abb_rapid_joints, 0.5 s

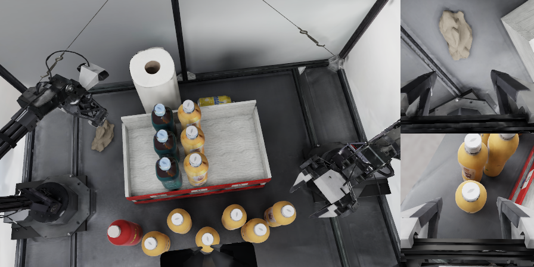R joints 29 -54 46 -1 57 2, -108 -261 266, -31 58 -76, 89 46 -1, 70. L joints 56 -13 26 0 78 -1, 234 308 179, -2 2 -100, -55 -84 -1, 69. Camera -180 -4 1062, 34 -2 -94, -12 -99 -2
T_ROB_R: MoveAbsJ [28.7,-53.7,45.9,-1.1,56.9,1.6], vmax, fine, tool0;
T_ROB_R: g_MoveTo 69.6;
T_ROB_L: MoveAbsJ [55.8,-12.9,26.0,0.4,77.9,-0.6], vmax, fine, tool0;
T_ROB_L: g_MoveTo 69.0;

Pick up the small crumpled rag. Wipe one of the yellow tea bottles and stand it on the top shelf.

T_ROB_R: MoveAbsJ [28.7,-53.6,46.1,-0.9,57.0,1.6], vmax, fine, tool0;
T_ROB_L: MoveAbsJ [58.6,2.0,28.9,0.0,70.1,-1.7], vmax, fine, tool0;
